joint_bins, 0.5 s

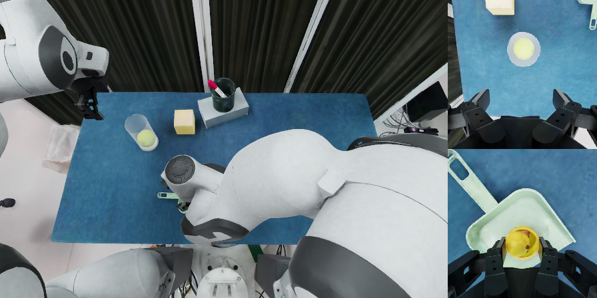R joints 23 18 27 -147 -24 161 -29, 253 114 26, -1 0 -100, 83 -56 0, 41. L joints 26 -11 -10 -134 -2 123 57, 456 382 272, 0 1 -100, -100 -10 0, 85. Camera 111 4 856, 37 3 -93, 8 -100 0

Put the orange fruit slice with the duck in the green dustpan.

128 128 128 128 133 129 123 164 128 128 128 128 128 128 128 255
